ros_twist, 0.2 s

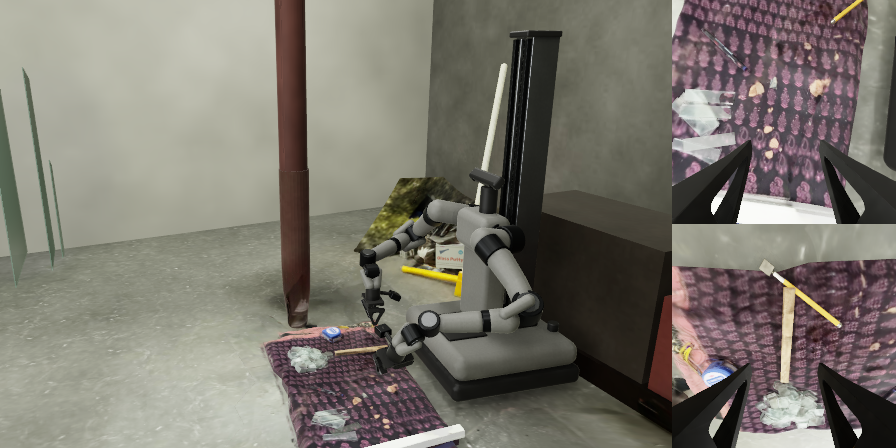R 343 -184 140, -1 -1 -100, 4 100 -1, 64. L 423 222 171, 6 -53 -84, -98 -20 5, 66. Camera 967 1696 1116, -24 -93 -29, -97 25 0

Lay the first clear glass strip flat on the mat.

right_twist: {linear: {x: 0.042, y: -0.001, z: -0.068}, angular: {x: -0.02, y: -0.01, z: -0.06}}
right_gripper: {position: 0.058}
left_twist: {linear: {x: 0.094, y: 0.037, z: -0.091}, angular: {x: 0.06, y: -0.09, z: 1.52}}
left_gripper: {position: 0.059}
